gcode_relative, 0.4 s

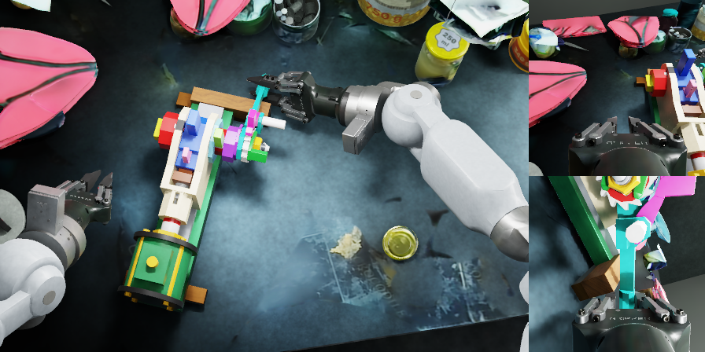R 642 -80 49, 54 77 -34, 49 3 87, 27. L 503 191 155, 64 -31 -71, -44 -90 0, 18. Camera 91 33 1278, 30 -7 -95, -23 -97 0

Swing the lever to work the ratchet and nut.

T1 G91 G1 X-0.4 Y0.2 Z0.7 A-0.2 B-0.4 C0.2 S25.5
T2 G91 G1 X0.0 Y0.0 Z0.0 A0.0 B0.0 C0.0 S17.2
